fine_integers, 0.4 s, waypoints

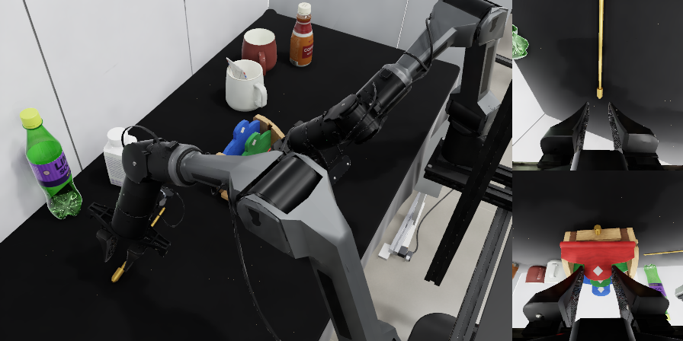R 302 -10 100, 67 -10 -74, 16 99 1, 44. L 440 307 56, 22 31 -93, -96 -11 -27, 30. Camera -2 635 787, 33 -61 -72, -88 -48 0
30233,-1012,10011,1927,23969,-647,4350,43990,30660,5607,-20871,17950,436,3040

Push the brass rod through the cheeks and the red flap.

31411,-1105,9848,1950,23976,-672,0,43998,30667,5585,-20874,17949,433,3019
